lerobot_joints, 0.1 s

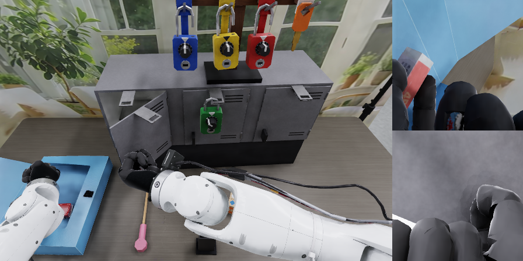R joints -49 -68 16 -101 -159 -21 1, 468 138 239, 98 6 -21, 6 -100 0, 0, tips -18 -150 191, -13 -144 183, -16 -120 109, -5 -119 103, 9 -115 89. L joints 88 -54 -76 -78 114 11 -26, 491 487 48, -5 51 -86, 93 32 14, 17, tips -28 159 176, -15 172 172, -9 140 101, 4 137 77, 16 137 66. Camera 78 -9 697, 73 0 -69, 0 -100 0
{"right_j1.pos": -49.5, "right_j2.pos": -67.6, "right_j3.pos": 16.1, "right_j4.pos": -100.8, "right_j5.pos": -159.4, "right_j6.pos": -21.4, "right_j7.pos": 0.8, "right_grip.pos": 0, "right_thumb_x.pos": -18.2, "right_thumb_y.pos": -150.5, "right_thumb_z.pos": 190.7, "right_index_x.pos": -13.2, "right_index_y.pos": -144.2, "right_index_z.pos": 183.4, "right_middle_x.pos": -15.9, "right_middle_y.pos": -119.8, "right_middle_z.pos": 109.1, "right_ring_x.pos": -4.9, "right_ring_y.pos": -118.9, "right_ring_z.pos": 103.0, "right_little_x.pos": 8.9, "right_little_y.pos": -115.1, "right_little_z.pos": 89.2, "left_j1.pos": 87.7, "left_j2.pos": -54.2, "left_j3.pos": -75.6, "left_j4.pos": -78.2, "left_j5.pos": 114.2, "left_j6.pos": 10.8, "left_j7.pos": -26.0, "left_grip.pos": 19, "left_thumb_x.pos": -27.6, "left_thumb_y.pos": 158.8, "left_thumb_z.pos": 176.5, "left_index_x.pos": -15.4, "left_index_y.pos": 171.8, "left_index_z.pos": 171.6, "left_middle_x.pos": -8.7, "left_middle_y.pos": 139.7, "left_middle_z.pos": 101.5, "left_ring_x.pos": 4.4, "left_ring_y.pos": 136.9, "left_ring_z.pos": 76.9, "left_little_x.pos": 15.8, "left_little_y.pos": 136.8, "left_little_z.pos": 65.7}

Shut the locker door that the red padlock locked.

{"right_j1.pos": -46.3, "right_j2.pos": -73.9, "right_j3.pos": 14.8, "right_j4.pos": -93.2, "right_j5.pos": -157.7, "right_j6.pos": -20.9, "right_j7.pos": 1.8, "right_grip.pos": 0, "right_thumb_x.pos": -18.6, "right_thumb_y.pos": -150.5, "right_thumb_z.pos": 190.7, "right_index_x.pos": -13.2, "right_index_y.pos": -144.3, "right_index_z.pos": 183.5, "right_middle_x.pos": -15.9, "right_middle_y.pos": -119.8, "right_middle_z.pos": 109.1, "right_ring_x.pos": -4.9, "right_ring_y.pos": -118.9, "right_ring_z.pos": 102.9, "right_little_x.pos": 9.0, "right_little_y.pos": -115.0, "right_little_z.pos": 89.4, "left_j1.pos": 86.2, "left_j2.pos": -55.9, "left_j3.pos": -74.5, "left_j4.pos": -73.2, "left_j5.pos": 114.9, "left_j6.pos": 12.8, "left_j7.pos": -23.3, "left_grip.pos": 0, "left_thumb_x.pos": -28.3, "left_thumb_y.pos": 158.4, "left_thumb_z.pos": 176.6, "left_index_x.pos": -15.4, "left_index_y.pos": 171.8, "left_index_z.pos": 171.6, "left_middle_x.pos": -8.7, "left_middle_y.pos": 139.7, "left_middle_z.pos": 101.5, "left_ring_x.pos": 4.4, "left_ring_y.pos": 137.0, "left_ring_z.pos": 76.9, "left_little_x.pos": 15.7, "left_little_y.pos": 137.0, "left_little_z.pos": 65.5}
